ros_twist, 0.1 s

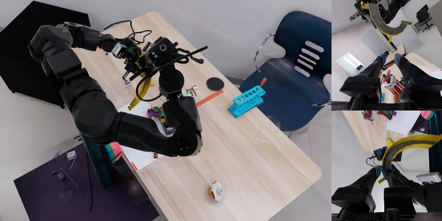R 221 -28 426, 15 59 -80, -97 -7 -23, 4. L 242 42 319, -18 -95 27, -75 -4 -66, 20. Camera -98 -572 1094, 33 47 -82, 83 -56 1

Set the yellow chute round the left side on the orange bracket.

right_twist: {linear: {x: 0.064, y: 0.018, z: 0.054}, angular: {x: 0.33, y: 0.45, z: -0.27}}
right_gripper: {position: 0.000}
left_twist: {linear: {x: 0.015, y: 0.068, z: -0.085}, angular: {x: 0.04, y: 0.47, z: 0.48}}
left_gripper: {position: 0.022}
